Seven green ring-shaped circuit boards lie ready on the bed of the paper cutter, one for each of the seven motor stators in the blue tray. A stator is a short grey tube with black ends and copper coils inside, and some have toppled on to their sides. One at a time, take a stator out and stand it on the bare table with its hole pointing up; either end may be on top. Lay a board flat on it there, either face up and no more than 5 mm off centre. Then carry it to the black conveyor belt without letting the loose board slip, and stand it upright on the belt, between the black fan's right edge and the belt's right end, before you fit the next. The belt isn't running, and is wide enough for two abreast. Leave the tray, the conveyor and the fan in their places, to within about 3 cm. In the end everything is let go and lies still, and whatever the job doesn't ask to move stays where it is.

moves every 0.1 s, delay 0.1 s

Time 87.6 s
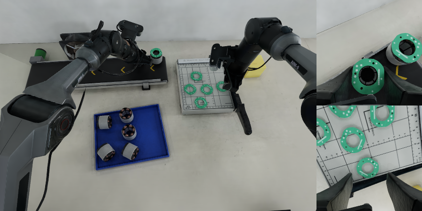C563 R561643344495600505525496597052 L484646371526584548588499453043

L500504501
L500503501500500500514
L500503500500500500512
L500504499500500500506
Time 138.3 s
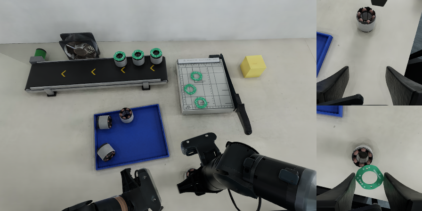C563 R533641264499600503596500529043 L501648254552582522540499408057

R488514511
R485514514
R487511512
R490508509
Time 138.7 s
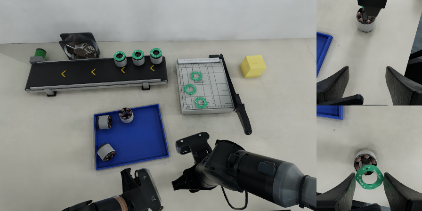C563 R530646266500600502596499529043 L501648254552582522540499408057

R494505506
R496504505
R496504504
R497505504
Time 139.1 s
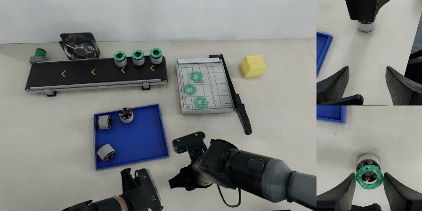C563 R529648266500600502596499529043 L501648254552582522540499408057

R498505503
R499504502
R500503502
R501503501
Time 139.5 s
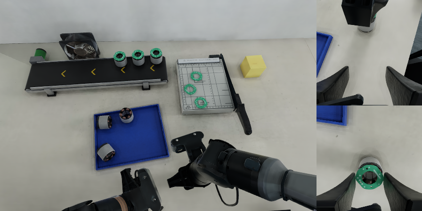C563 R528649267499600503596500529043 L501648254552582522540499408057

R501502501
R501502500
R501502500
hold
R501501501499500499514
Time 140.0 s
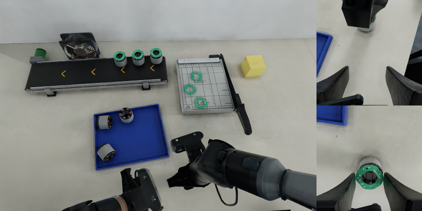C563 R528649267500600503596500529043 L501648254552582522540499408057

R501500501499501499511
R500499501500500500505
hold
hold
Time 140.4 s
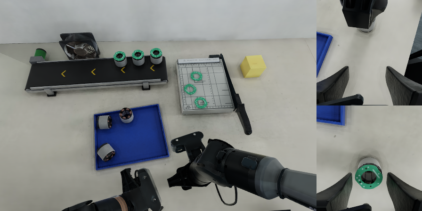C563 R528650267500600502596499529053 L501648254552582522540499408057

hold
R499492500
R499485501
R501479514501502501500
R504476526501504501500
R504481525501504501500
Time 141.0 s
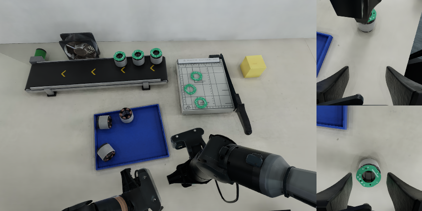C563 R528646270500600503596500528053 L501648254552582522540499408057

R505488529501504501500 L504500502
R506494533501504502500 L508500504
R507498540502505502500 L511499505
R507500541501504501500 L522499509
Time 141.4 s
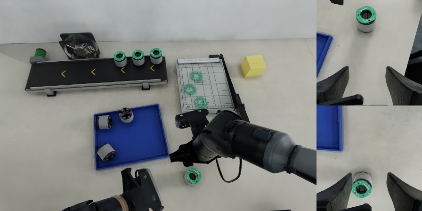C563 R530642283498600506597500523053 L502648255552582522540499408057

R506500541501503502500 L530499513499499500500
R506500541502502502500 L535499515
R506500541 L535499516
R505500541501501501500 L535499516
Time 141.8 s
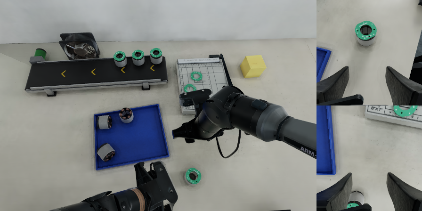C563 R532642296497600509598501520053 L511648258552582522540499409057

R505500541502501501500 L535499516
R505500541 L527500513
R506500541502500501500 L520501509
R506500541502499501500 L514502507
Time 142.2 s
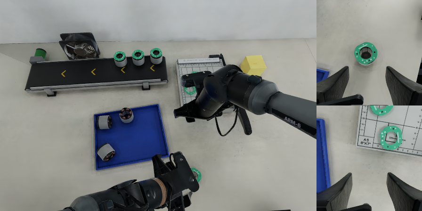C563 R533642313497599512598501520053 L521647263552582522541499409057

R506500540502498501500 L510502505
R505499541501497501500 L506502504
R505499541501497501500 L504501502
R503499526 L503501502
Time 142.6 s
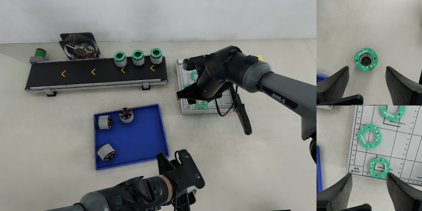C563 R535643326496599515598501522053 L523647264552583522541499409057

R503500525501498501500 L503501502
R503500530501498501500 L503501502
R504499537502497501500 L502501502
R503499526
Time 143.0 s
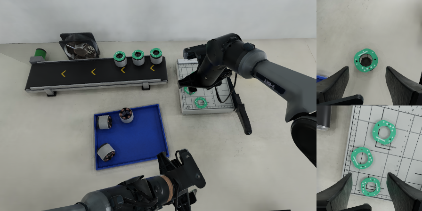C563 R537643337496599516597500525053 L524648264552583522541499409057

R502499522501498501500
R501499521501497501500
R500499522501497501500
R501499519
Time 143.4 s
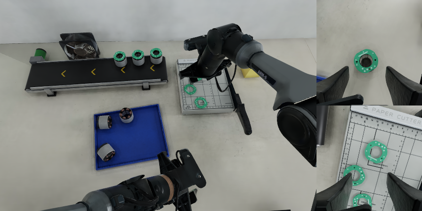C563 R538643347495598518596499528053 L524648265552583522541499409057

R500499515
R500499511500499501500
R499499506
R499498505
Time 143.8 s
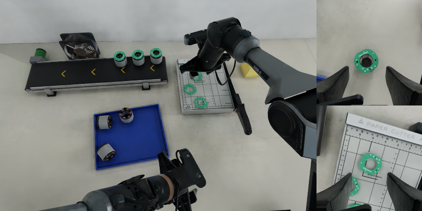C563 R539644351495598519596499530053 L524648265552583522541499409057

R498498506500499502500
R499498507
R499499507
R499499507500499501500
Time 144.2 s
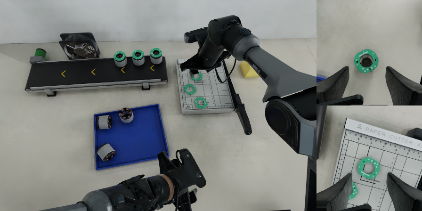C563 R539644354495598519595499531053 L524648265552583522541499409057

R498498504
R498498501
R498498499
R498498499
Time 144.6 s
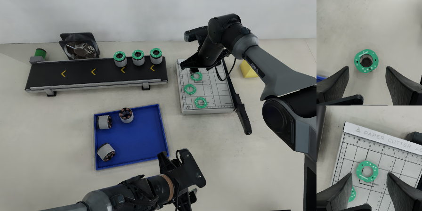C563 R539644355495598519595499532053 L524648265552583522541499409057

R497498499
R497498499
R498498500
R498498500
R499498500
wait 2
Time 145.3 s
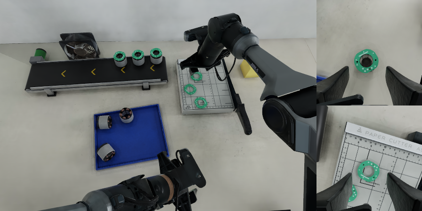C563 R538643355494598519595500531053 L524648265551583522541499409057

hold
L503505501
L506510503
L512517506
L516522508
L515519507
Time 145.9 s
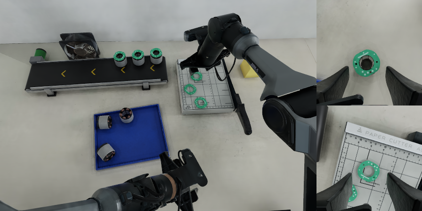C563 R538643355494598519595500531053 L526653266550584522541499409057

L512514506501499498500
L508506503
L505501502
L504498501
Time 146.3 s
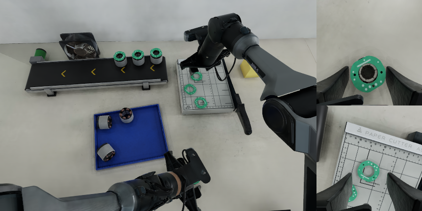C563 R539643355494598519595500531053 L528657268551583522542499409057

L503498500
L502499499
L502499499
hold
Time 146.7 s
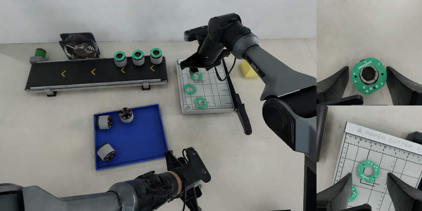C563 R539643355494598519595500531053 L529657268551583523542499409057

hold
L500500499500501500479
L500500499500501500479
L500500499500500500490
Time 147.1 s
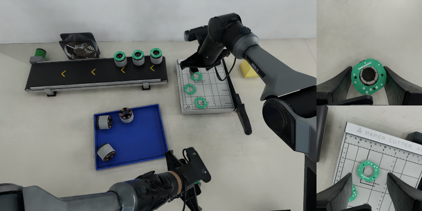C563 R538643355494598519595500531053 L529657268552582523542500409043

L500500500500500501494
L500500500500500501494
L500500500500500500494
L499494500499500500504
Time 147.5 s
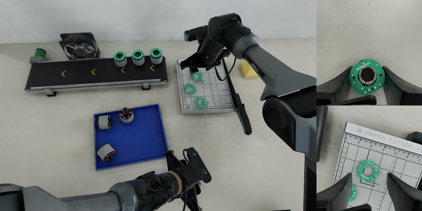C563 R539643355494598519595500531053 L529657268551582523542500409043

L500488500
L499474500
L500460501
L503458502
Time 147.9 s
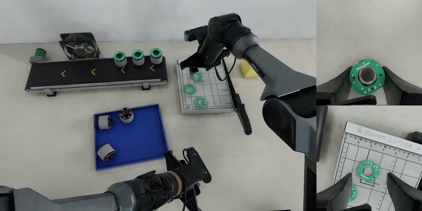C563 R539643355494598519595500531053 L528653267549584521541499409043

L505463502
L504476502
L503485502
L503489502
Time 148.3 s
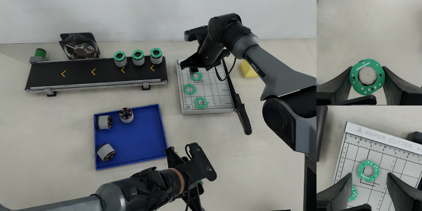C563 R539643355494598519595500531053 L528646267549584521541499409043

L504489502
L504488502502500497500
L504488502502500497500
L504490502
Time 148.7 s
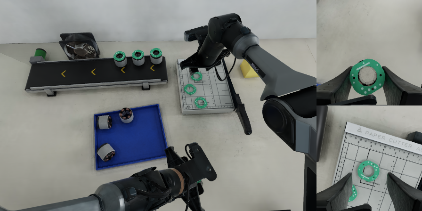C563 R539643355494598519595500531053 L528646267550584522541499409043

L503494502
L501497501
hold
hold
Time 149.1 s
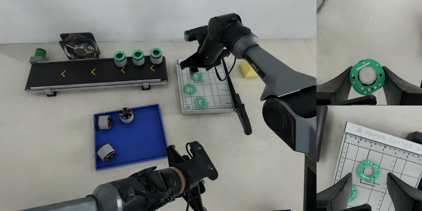C563 R539643355494598519595500531053 L529644268551583523541499409043

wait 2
L495500507500498500500
L490500513499496500500
L482499523500493501500
L475500530500491501500
L470501533499489502500
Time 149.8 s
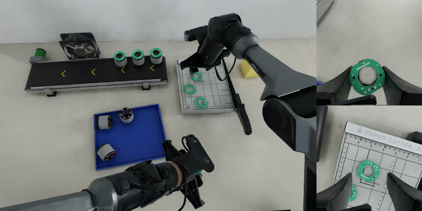C563 R539643355494598519595500531053 L526642274550582527547500412043

L468502534499489502500
L468502533499489502500
L469502533500489502500
L476502523499492502500
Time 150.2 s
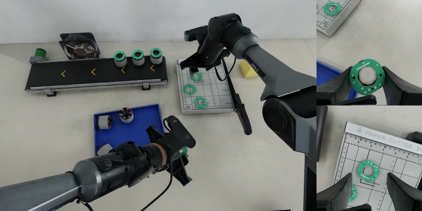C563 R539643355494598519595500531053 L517641285547582532557500418043

L476503523499492502500
L473502526499491502500
L470502531499490502500
L476502524499492502500
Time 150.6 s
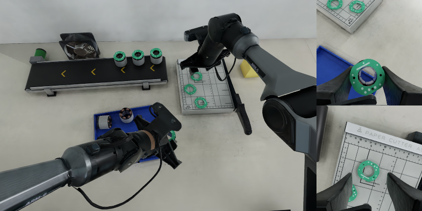C563 R539643355494598519595500531053 L508641295542583538567501426043

L478500524499492501500
L477499528499491501500
L474499532499490501500
L479500526499492501500
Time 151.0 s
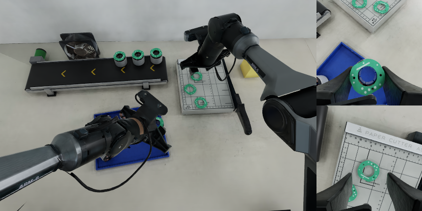C563 R539643355494598519595500531053 L501640303538583542573501432043

L479503525499493501500
L477504527498492502500
L474505531498491502500
L478505525498492501500
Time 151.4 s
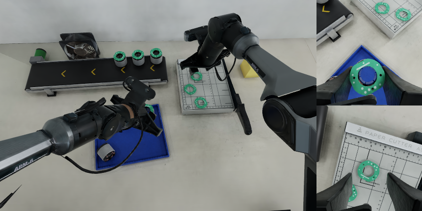C563 R539643355494598519595500531053 L493638314533582546580501440043

L478504525498493501500
L476504527498493501500
L473504531498492501500
L479505524498493501500
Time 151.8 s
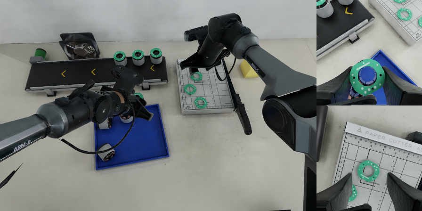C563 R539643355494598519595500531053 L485638324528582549585501448043

L479505524498493501500
L477504527498493501500
L474504531498493501500
L477504525498494501500
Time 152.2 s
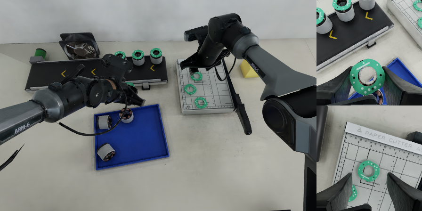C563 R539643355494598519595500531053 L478637331525582551589501454043

L478505524498495501500
L477504526498495500500
L475504531498494500500
L479504524498495500500
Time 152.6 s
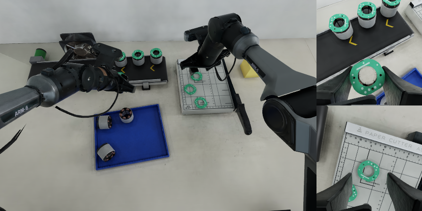C563 R539643355494598519595500531053 L469637342520582553592502462043

L479504524498495500500
L478505526497496499500
L475504531497495499500
L479504523498496499500
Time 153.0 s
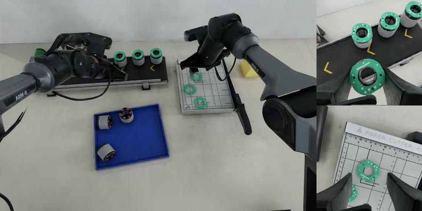C563 R539643355494598519595500531053 L463636351518583553594501467043

L480505524498497499500
L480507527498497499500
L480508527498497499500
L483513526498497499500
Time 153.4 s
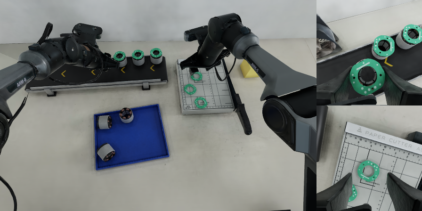C563 R539643355494598519595500531053 L454637361516582554596500472043

L487518526
L494521518
L499522510
L501518503
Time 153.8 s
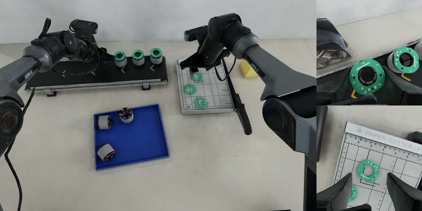C563 R539643355494598519595500531053 L451641368515583554596499474043

L502514501
L501510501
L501508501
L501507501
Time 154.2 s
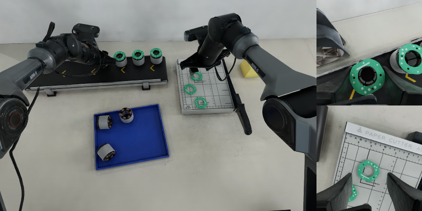C563 R539643355494598519595500531053 L451645368516583553596499473043

L501507500
L501507499
L501506499
L501506499
L501506499
L500506499499500500514
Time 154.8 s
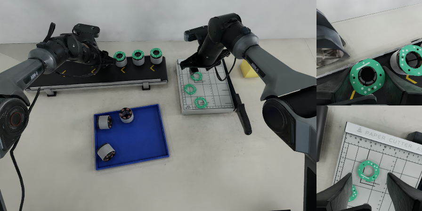C563 R539643355494598519595500531053 L451645369516583553596499473043

L500504499500500500512
L500503499500500500507
L500504497
L500504496
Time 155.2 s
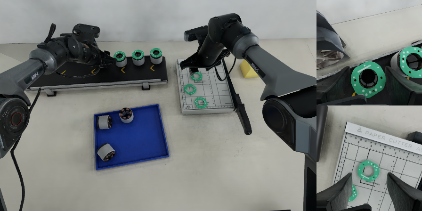C563 R539643355494598519595500531053 L451645369516582555596499473055

L500503497
L498499492
L496495487
L493488479
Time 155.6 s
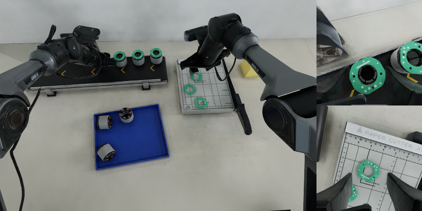C563 R539643355494598519595500531053 L451647367516583553596499473055

L490480474
L492476469500500500500
L496474466
L499477468499500500500
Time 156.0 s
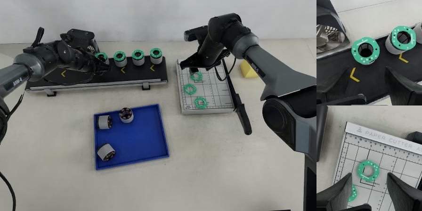C563 R539643355494598519595500531053 L449640356516584552596498473055

L508489468497501501500
L516500466494502501500
L523508463492503501500
L526511461492504502505
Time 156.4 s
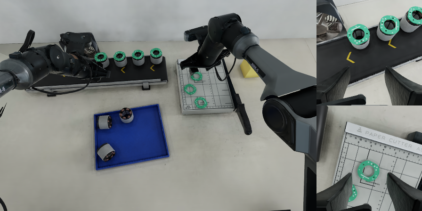C563 R539643355494598519595500531053 L453637346516586548596498471055

L525511461492504502505
L524510462492504503500
L524509462493504503500
L524509462493504503500
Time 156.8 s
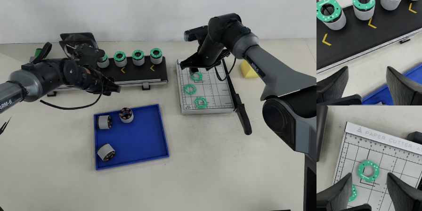C563 R539643355494598519595500531053 L461640334517590541594497467059

L523509462493505503500
L515506474495503503500
L512506477496503503500
L511505479496503503500
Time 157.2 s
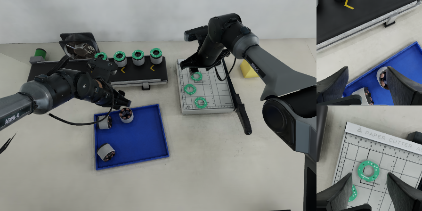C563 R539643355494598519595500531053 L468643324516592535593498463059

L512505478496503503500
L511505480496503502500
L509504483497502502500
L506503486497502502500
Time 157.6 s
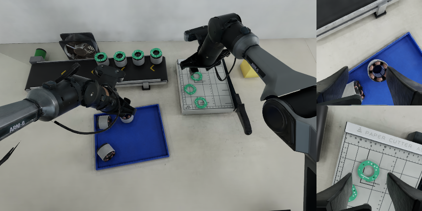C563 R539643355494598519595500531053 L471644319516594532592498460059

L504502490
L503502491
L503502491498501502500
L504502490498501502500
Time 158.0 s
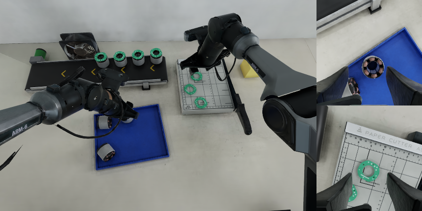C563 R539643355494598519595500531053 L473645317515594530591498459059

L504502490498502502500
L503502490
L502502492
L500501495
